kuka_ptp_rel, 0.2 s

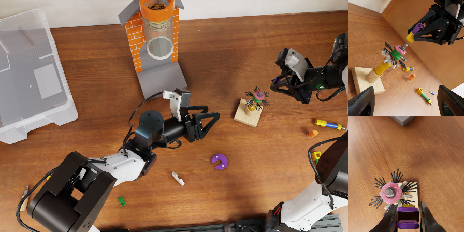R joints -23 106 93 -75 -41 -81, 372 -282 186, 28 60 -75, 87 -49 -7, 20. L joints -38 100 37 58 31 -41, 306 -92 175, 36 -93 -8, -64 -31 70, 58. Camera 23 29 893, 37 -3 -93, -8 -100 0

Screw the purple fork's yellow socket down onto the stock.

R: PTP_REL {A1 0.84, A2 -0.58, A3 -0.74, A4 -1.03, A5 -0.71, A6 -1.81}
R: GRIP(8.7)
